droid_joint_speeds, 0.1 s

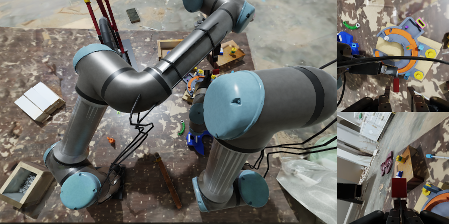R joints 97 -61 140 -238 -117 -102, 530 -225 170, 88 -34 -33, -42 -24 -87, 5. L joints 45 -41 34 -77 -115 50, 571 -233 246, -37 -23 -90, 93 -10 -36, 32. Camera 82 12 780, 36 -3 -93, -1 -100 2

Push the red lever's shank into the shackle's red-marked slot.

[-0.01, 0.00, 0.00, 0.01, 0.01, 0.01, 1.00, 0.00, 0.00, 0.00, 0.00, 0.00, 0.00, 0.63]
